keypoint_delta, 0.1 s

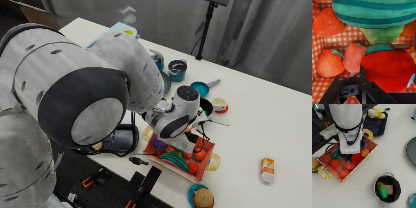R 105 793 385, 2 100 0, -89 2 46, 70. Camera 871, 0 80 60, 100 0 0

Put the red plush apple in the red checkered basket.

R501510499458501520530498482
